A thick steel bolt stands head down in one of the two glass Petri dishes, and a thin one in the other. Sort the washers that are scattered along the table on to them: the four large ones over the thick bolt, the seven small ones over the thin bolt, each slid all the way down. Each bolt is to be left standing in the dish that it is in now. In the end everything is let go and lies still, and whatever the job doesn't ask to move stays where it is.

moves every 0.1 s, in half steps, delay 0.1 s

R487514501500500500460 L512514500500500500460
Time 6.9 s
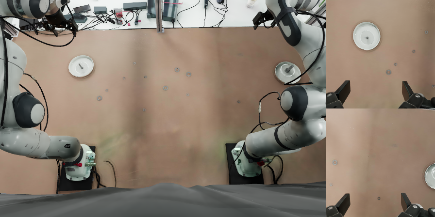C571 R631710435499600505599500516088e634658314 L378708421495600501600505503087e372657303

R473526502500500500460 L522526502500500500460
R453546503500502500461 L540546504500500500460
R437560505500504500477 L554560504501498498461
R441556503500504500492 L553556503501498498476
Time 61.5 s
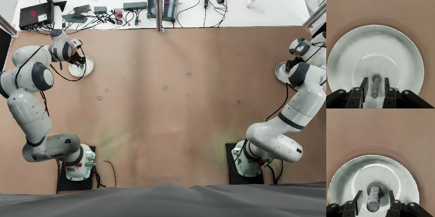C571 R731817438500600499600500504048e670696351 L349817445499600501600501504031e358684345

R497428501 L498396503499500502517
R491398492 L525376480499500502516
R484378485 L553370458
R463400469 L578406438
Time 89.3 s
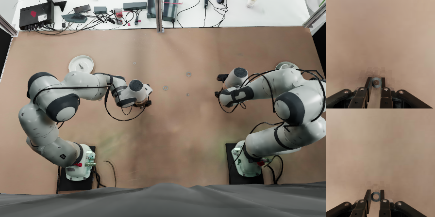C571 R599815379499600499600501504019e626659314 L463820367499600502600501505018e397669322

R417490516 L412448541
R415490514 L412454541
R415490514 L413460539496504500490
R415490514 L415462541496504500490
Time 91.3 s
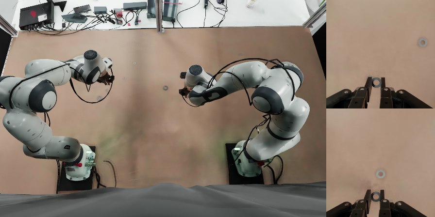C571 R542816383499600500600501504019e609669330 L402810406497600502600502505018e376665322

R413486518 L431474556494502494490
R412484520 L432478559494504494490
R412484520 L432484561494504494490
R412484520 L432486561494504494490
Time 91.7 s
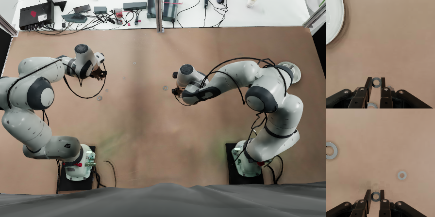C571 R530816384499600499600501504019e604673333 L390807413497600503600503505018e373665323

R412484520 L433488564493504493490
R411482521 L433486564493504493490
R411482521 L435486565494502491490
R411482521 L435486565495502492490
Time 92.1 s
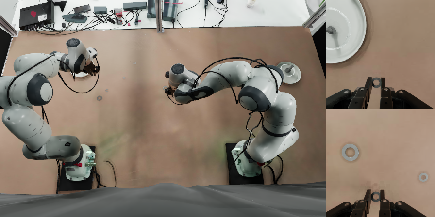C571 R517816385499600499600501504019e598679335 L376805422496600502600504505018e369667327

R409484520 L435486565495504492490
R409486520 L435484565495504492490
R412490520 L434486567494504491490
R413494521 L435486568495504490490
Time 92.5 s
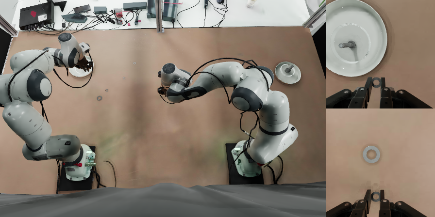C571 R506817385500600499600500504019e592684337 L364804430495600502600504505018e366670332

R419496519 L439488566495504490490
R438492520 L461490551496504491490
R449496517 L469496544496504491490
R459496516 L477498540496504491490
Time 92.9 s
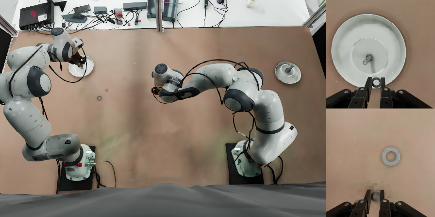C571 R497820386500600499600500504019e587691339 L354804437495600501600504505018e362674336

R465494513 L479498536496504491490
R468492513 L480496535496504491490
R471490512 L482494531498504489490
R476484511 L491492525498504489490
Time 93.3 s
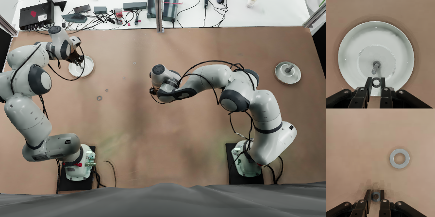C571 R494823387500600499600500504019e585694340 L349805441495600501600505505018e361676338

R479482510 L497496519496504488490
R484482511 L502500515495504490490
R485484509 L506504513496504491490
R485486509 L505506515498504489490
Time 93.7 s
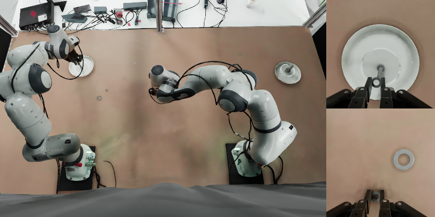C571 R493825387500600499600500504019e584696340 L348806442496600501600504505018e360678340

R485486509 L505506515498504489490
R486486508 L505500515499504490490
R486486508 L506496516499504490490
R486486508 L508496514499504490490
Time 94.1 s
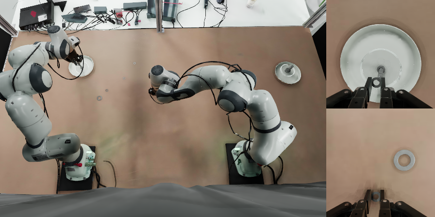C571 R493825387500600499600500504019e583696340 L347808443496600500600504505018e359679341

R486486508 L509496513499504490490
R488486507 L507496512499504490490
R488486507 L507494512499504490490
R490486505 L505496510498504492490
R492486505 L506496506499504494490
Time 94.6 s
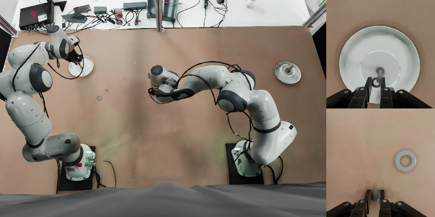C571 R492825388500600499600500504019e583697340 L348808444498600501600502505018e359680341

R495486504 L507494504
R499490502 L509494501
R500494500 L508494498
R503496499 L504496498
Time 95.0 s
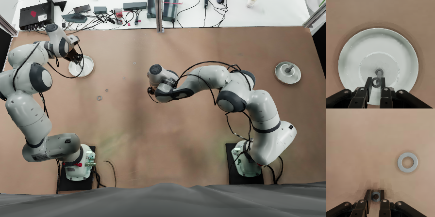C571 R491824388500600500600500504019e583697340 L348808445500600500600500503018e359680342

R504498498 L500498496
R502498497 L498498496
R502498497 L498498496
R502498497 L499498497
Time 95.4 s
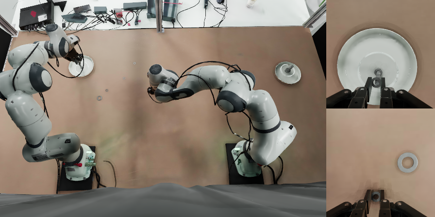C571 R491824389500600500600500504019e583697340 L348808445500600500600500503018e359680342

R502498497 L500498496
R502498497 L500498496
R502498497 L500498496
R504498498 L500498496
R504498498 L500498496
R504498498 L502496494
R504498498 L504496490
R504498498 L504496490
R504498498 L503494492
R503496499 L502494494
L500492496
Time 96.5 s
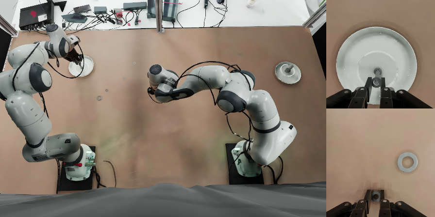C571 R491824388500600500600500504019e583697340 L349808444500600500600500503018e359680342

L500494496
L500494496
L500494496
L501496498
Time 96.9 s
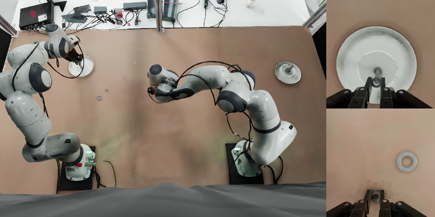C571 R492823388500600500600500504019e583696340 L349808444500600500600500503018e359680342

hold
hold
hold
hold
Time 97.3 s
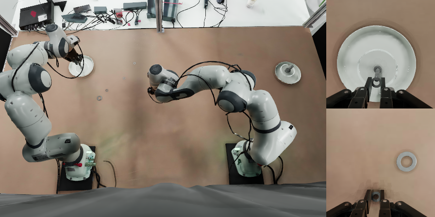C571 R492823388500600500600500504019e583696340 L349807443500600500600500503018e359679341

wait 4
L500502504
L500502504
L500502504
L500502504
L500502504
L500502504
L500502504
L500502504
L500502504
L500502504
L498502503
L498504503
L498504503
L498504503
L498504503
hold
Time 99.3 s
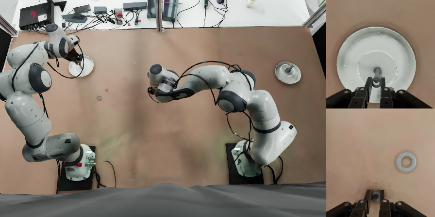C571 R492823388500600500600500504019e583696340 L349807444500600500600500503018e359680341

hold
hold
hold
hold
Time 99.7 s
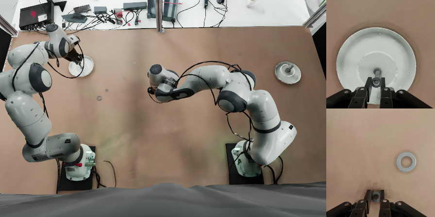C571 R492823388500600500600500504019e583696340 L349808444500600500600500503018e359680342

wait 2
L500504500
L500510500
L499514502
L499512502
L498508503
L500504504
L500502504
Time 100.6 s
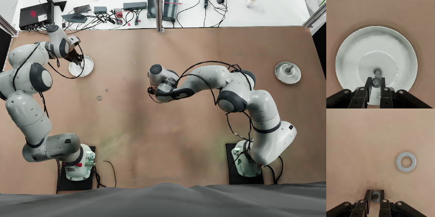C571 R492823388500600500600500504019e583696340 L349809444500600500600500503018e359681342

L500502504
hold
hold
hold
hold
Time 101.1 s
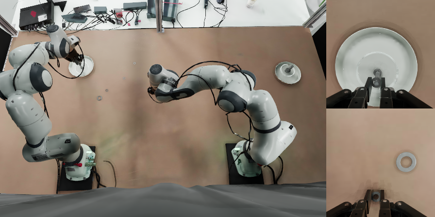C571 R492823388500600500600500504019e583696340 L349809444500600500600500503018e359681342

hold
hold
R498500499500500500514 L499504497
R498500499500500500512 L500510493
R498500499500500500512 L500516493
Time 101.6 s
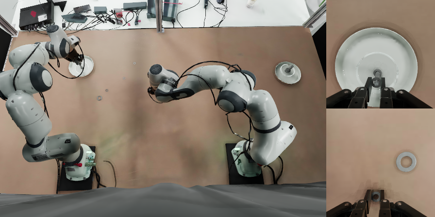C571 R492823388500600500600500504025e583696340 L349810445500600500600500503018e359681343

R499500502500500500506 L500522493
R499496502 L500526493
R499492502 L500528493
R499488502 L500528493
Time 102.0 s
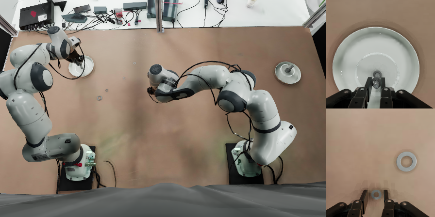C571 R492823388500600500600500504031e583696340 L349813444500600500600500503018e358682344

R499484502 L500526493
R499478502 L499524494
R502472501 L499522494
R505466503 L499516494
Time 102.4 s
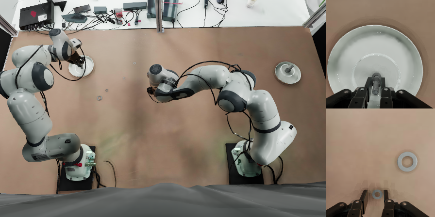C571 R491823388500600500600500504031e583696340 L349817444501600500600499503018e358684345

R510462504 L499512494
R515460507 L498506496499500502514
R519460507 L498502496499500502513
R524462511 L498500496499500502513
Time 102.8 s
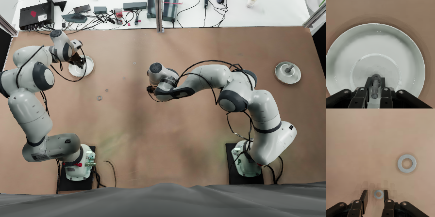C571 R491820390499600500600501504031e584695340 L349819444501600500600499504022e358685346

R530466512 L499498497499500502505
R534470514 L499480497
R537474516 L499460497
R540478516498496496517 L498432496499500502517
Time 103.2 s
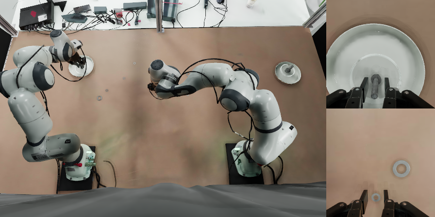C571 R493817393499600501600501503031e585694340 L349818445501600500600499504031e358685346

R539480513497496498517 L496406491497500501517
R535482508497496498517 L498404485497500501516
R535482505 L512402463
R535484505 L528410442
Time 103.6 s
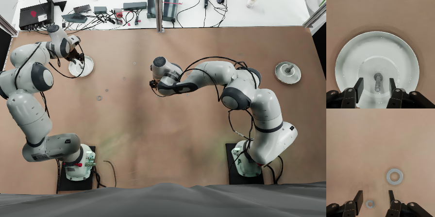C571 R497817398499600501600501503048e587694342 L348807447499600501600500504048e359681342

R534484503 L535424430
R534486503 L551452409
R532486502 L558478395
R531488503 L563496386
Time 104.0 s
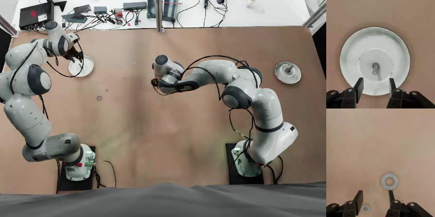C571 R499817400499600501600501503048e588693343 L351800441499600501600501504048e361675337

R527486498 L549500408
R524488499 L549504408
R524490499 L549504408
R526492500 L555508400
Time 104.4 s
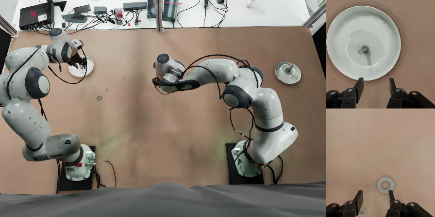C571 R501817402500600501600500503048e589693343 L358803431499600499600501504048e363671332

R523492498 L547502416
R522494500 L547500411
R522496500 L548500410
R521498501 L553504401
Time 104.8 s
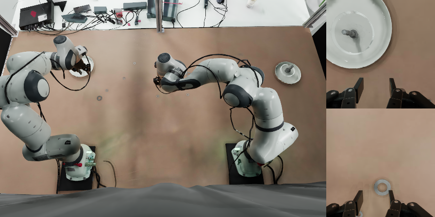C571 R503817403500600500600500503048e590693344 L365806421499600499600501503048e365668328

R517498499 L544500416
R516500501 L544500412
R514504500 L545502410
R514506500 L551506402
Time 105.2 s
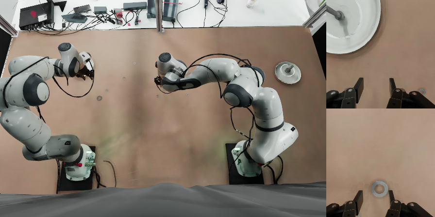C571 R504818404500600500600500503048e590693344 L371809412499600499600501503048e367665324

R512506500 L541500417
R510506499 L541502413
R509508501 L543504411
R509510501 L546508406
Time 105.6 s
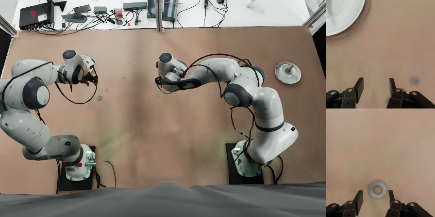C571 R505819404500600500600500503048e590693344 L377813403500600499600500503048e369664321

R507510500 L537504419
R507510500 L531506425
R506508502 L524508437
R506508502 L520508442
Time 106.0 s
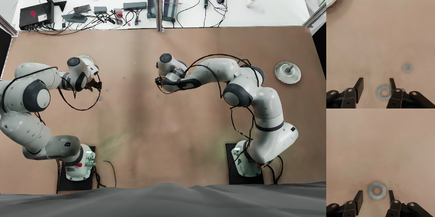C571 R505820404500600500600500503048e590694345 L384817393500600499600500504048e371663319

R506506502 L518508445
R506506502 L515506450
R504504500 L509500460
R504504500 L503502469
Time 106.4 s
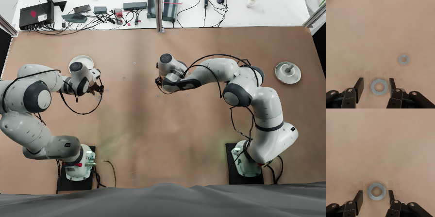C571 R505821404500600500600500503048e590694345 L386820389501600499600499504048e372663319

R504502500 L502504475
R504504500 L501508477
R504504500 L502512475
R503504499 L503516476
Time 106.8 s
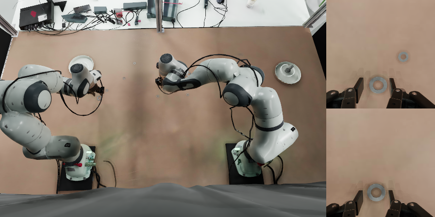C571 R506822404500600500600500504048e590695345 L387820388500600500600500504048e372663319

L502516478
L500514481
L499510483
L496506483
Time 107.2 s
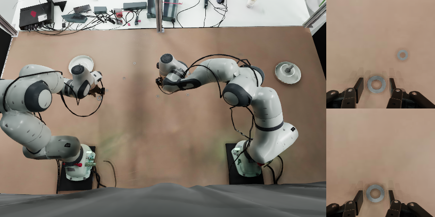C571 R506822404500600500600500504048e590695345 L387822387500600500600500504048e372663320

L495504485
L495504485
L497502486
L498502489
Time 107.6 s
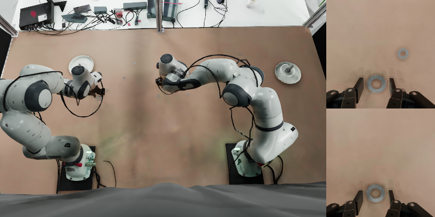C571 R506822404500600500600500504048e590695345 L387822386500600500600500504048e372663320

L497498493
L498496499
L497496501
L499496502
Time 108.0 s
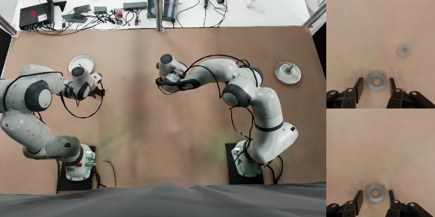C571 R506822404500600500600500504048e590695345 L387823385500600500600500504048e372663320

L499496502
L499496502
L499496502
L499496502
L499496502
L499496502
L499500497
L502504494
L502506494
L502508494
L502510494
L502512494
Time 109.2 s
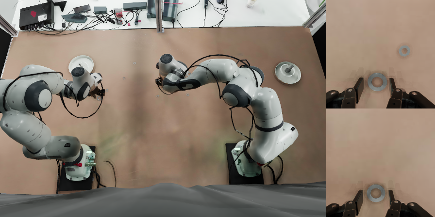C571 R506822404500600500600500504048e590695345 L387823385500600500600500504048e372663320

L502512494
L503514495
L504514493
L506514494
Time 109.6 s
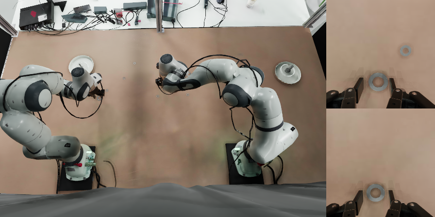C571 R506822404500600500600500505048e590694345 L387823385500600500600500504048e372663320

L506516494
L505516496
L505516496
L505516496
L505516496
L505516496
L505514496
L504514498
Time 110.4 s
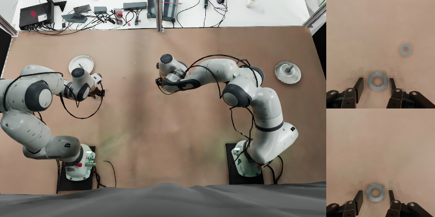C571 R506822404500600500600500505048e590694345 L387824384500600500600500504048e372664321

L503510499
L501504503
L500500504
L500496507
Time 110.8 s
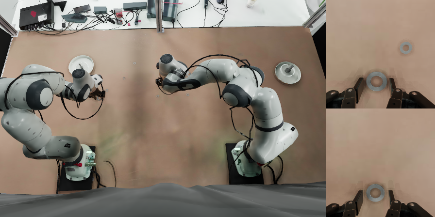C571 R506822404500600500600500504048e590694345 L387826383500600500600500504048e372664322

L500496507
L500496504
hold
hold
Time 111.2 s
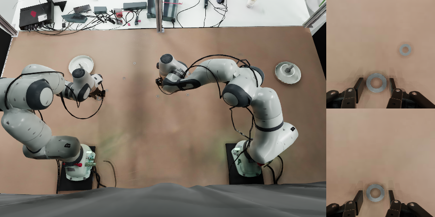C571 R506822404500600500600500504048e590694345 L387825384500600500600500504048e372665322

hold
hold
L499500497
L499502497
hold
hold
L498504499
L498504499
L498504499
L500504500
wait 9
L500502500
hold
hold
hold
hold
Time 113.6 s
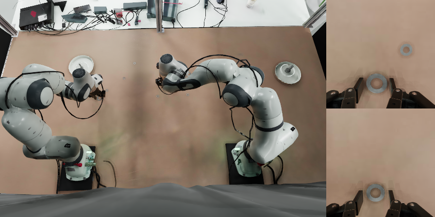C571 R506822404500600500600500504048e590694345 L387826384500600500600500504048e372665323

hold
hold
L500502500
hold
hold
L500504500
hold
hold
L501504498
L501504498
L501504498
L501504498
L501504498
L501504498
L501504498
L501504498
L501504498
L501504498
L501504498
L501502498
L501498498
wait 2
L501498498500500500494
L501496498500500500494
L501496498500500500460
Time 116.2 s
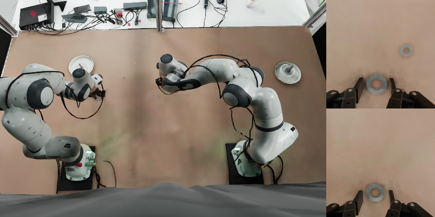C571 R506822404500600500600500504048e590694345 L387826385500600500600500504042e372665323

L500500500500500500460
L500500500500500500460
L501500498500500500464
L501500498500500500464
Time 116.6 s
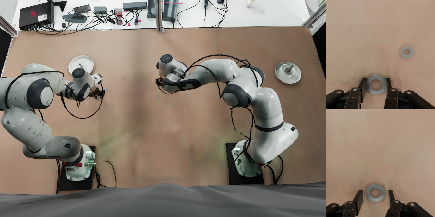C571 R506822404500600500600500504048e590694345 L387826385500600500600500504036e372665323

R499506497 L501500498500500500464
R497512493
R497514493
R495516497
R496518500
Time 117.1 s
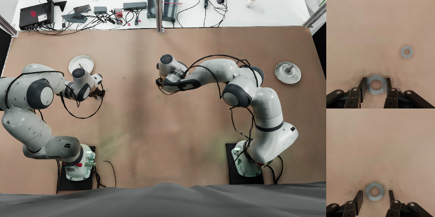C571 R506823403501600499600499505048e590694345 L387826385500600500600500504036e372665323

R493518503
R492520505
R492520505
R491520506
